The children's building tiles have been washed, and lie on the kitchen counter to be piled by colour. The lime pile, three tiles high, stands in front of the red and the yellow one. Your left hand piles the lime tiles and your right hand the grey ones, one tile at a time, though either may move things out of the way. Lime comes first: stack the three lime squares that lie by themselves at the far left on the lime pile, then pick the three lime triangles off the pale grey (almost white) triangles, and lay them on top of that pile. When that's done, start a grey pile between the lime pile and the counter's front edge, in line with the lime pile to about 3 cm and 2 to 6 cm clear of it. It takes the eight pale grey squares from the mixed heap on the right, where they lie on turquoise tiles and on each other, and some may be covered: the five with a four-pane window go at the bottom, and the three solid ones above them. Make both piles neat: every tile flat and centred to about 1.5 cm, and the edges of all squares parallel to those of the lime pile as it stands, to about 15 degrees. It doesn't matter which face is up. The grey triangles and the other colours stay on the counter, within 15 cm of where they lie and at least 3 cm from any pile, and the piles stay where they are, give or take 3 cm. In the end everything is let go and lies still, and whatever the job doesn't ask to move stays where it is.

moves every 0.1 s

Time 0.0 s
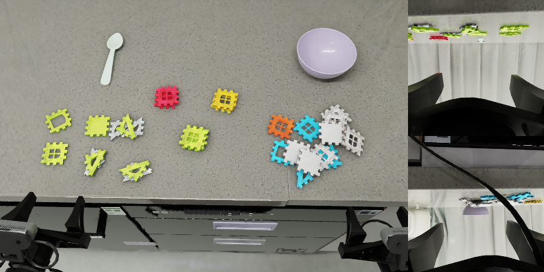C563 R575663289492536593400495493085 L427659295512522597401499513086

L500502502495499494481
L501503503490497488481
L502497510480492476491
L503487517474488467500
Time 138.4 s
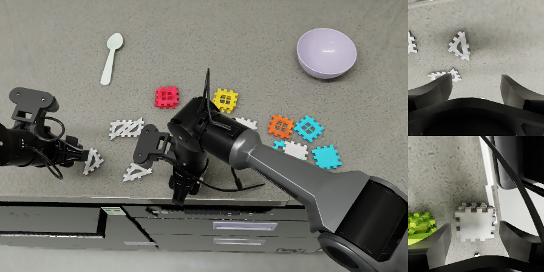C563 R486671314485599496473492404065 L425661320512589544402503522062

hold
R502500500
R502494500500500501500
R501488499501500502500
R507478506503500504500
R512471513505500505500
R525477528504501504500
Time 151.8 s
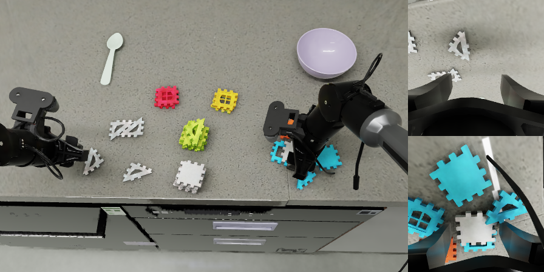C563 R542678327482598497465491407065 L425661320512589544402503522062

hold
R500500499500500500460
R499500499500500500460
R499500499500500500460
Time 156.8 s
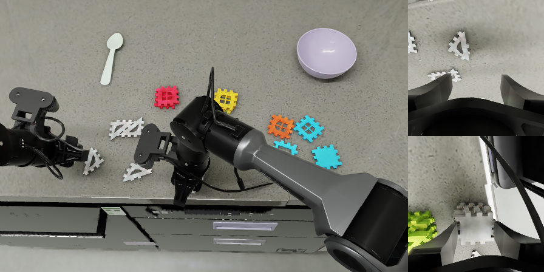C563 R486669313484599496474491404054 L425661320512589544402503522062

R500500500500500500513
hold
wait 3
R502493500501500501500
R503485500502500502500
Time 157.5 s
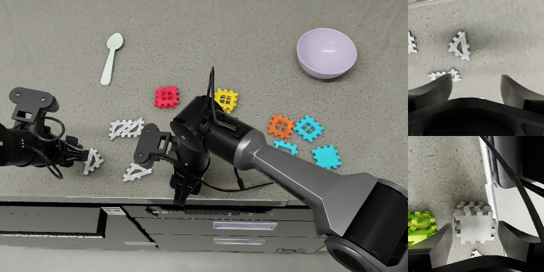C563 R486668313484599496474492404062 L425661320512589544402503522062

R521480500502505501500
R540479499501509500500
R559485500504527503500
R569492502508543507500
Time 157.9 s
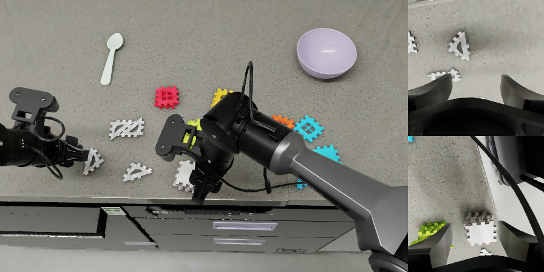C563 R500661312481598503458495410062 L425661320512589544402503522062

R570496504511553514500
R567497506513556518500
R565498507511546517500
R565499507509535514500
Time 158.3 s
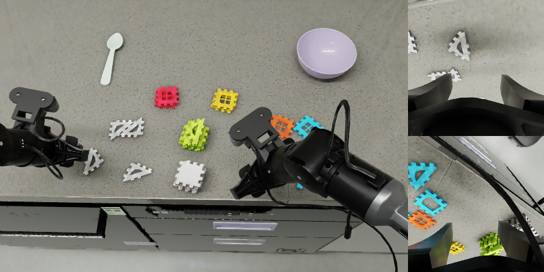C563 R526657310475592530415494448062 L425661320512589544402503522062

R551501507506519508500
R537503506503508503500
R518505506
R505506506
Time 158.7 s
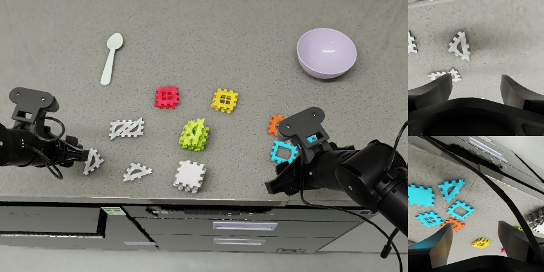C563 R539655310475589537409491459062 L425661320512589544402503522062

R499508505
R498508505
R498508505
R498508505
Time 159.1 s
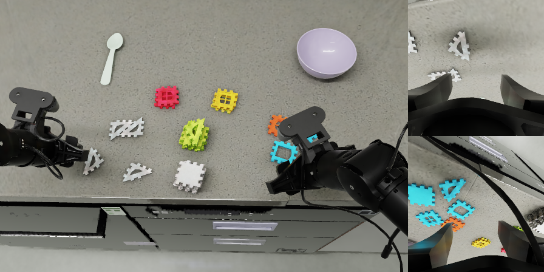C563 R539655310474589538410492458062 L425661320512589544402503522062

R498508504
R499507503
R499504502
R500502501
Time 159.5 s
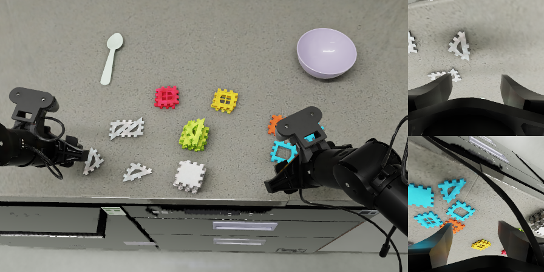C563 R539657311475589537410492458062 L425661320512589544402503522062

hold
hold
hold
hold
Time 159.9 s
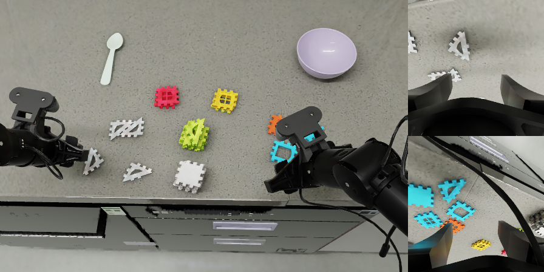C563 R539657311475589537410492458062 L425661320512589544402503522062

hold
hold
hold
hold
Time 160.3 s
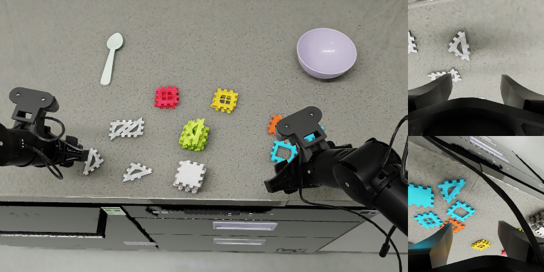C563 R539657311475589537410492458062 L425661320512589544402503522062

hold
hold
hold
hold
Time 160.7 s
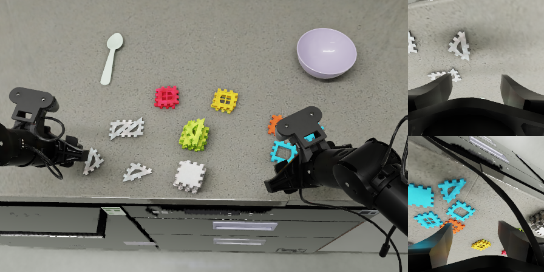C563 R539657311475589537410492458062 L425661320512589544402503522062

done
